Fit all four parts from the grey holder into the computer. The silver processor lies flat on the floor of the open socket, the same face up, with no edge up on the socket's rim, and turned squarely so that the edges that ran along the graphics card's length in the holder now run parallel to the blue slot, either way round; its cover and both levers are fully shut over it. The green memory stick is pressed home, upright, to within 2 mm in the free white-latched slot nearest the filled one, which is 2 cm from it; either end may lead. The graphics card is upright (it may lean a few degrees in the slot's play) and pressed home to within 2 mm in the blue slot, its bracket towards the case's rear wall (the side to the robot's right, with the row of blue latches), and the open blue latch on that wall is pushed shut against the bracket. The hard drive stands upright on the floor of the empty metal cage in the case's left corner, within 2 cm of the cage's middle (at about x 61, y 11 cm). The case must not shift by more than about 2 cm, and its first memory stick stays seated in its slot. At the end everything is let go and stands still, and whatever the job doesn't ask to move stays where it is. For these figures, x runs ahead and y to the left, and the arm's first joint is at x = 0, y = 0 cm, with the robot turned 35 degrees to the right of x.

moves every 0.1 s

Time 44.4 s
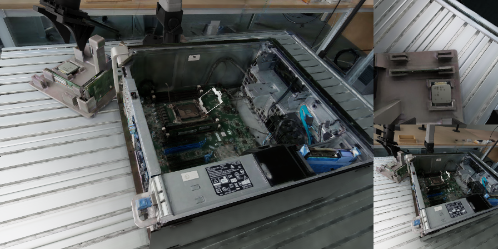C549 R434602400478588458414503551054

R482515483493493506500
R482512483493493506500
R483509483493493506500
R483507483493493506500
R483506484493493506500
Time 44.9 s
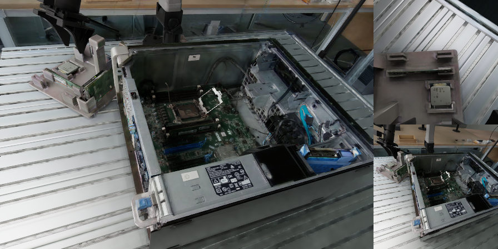C549 R434604400478588458414503551054

R484507484493493505500
R484507484493493505500
R486505486494495505500
R487500488495496506500
R487496490495498506500
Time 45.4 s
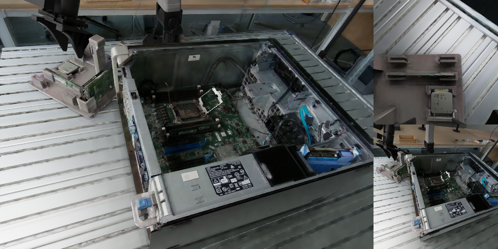C549 R432607398479586453412504547054

R489495493496499505500
R493497496498500503500
R497499499
hold
hold
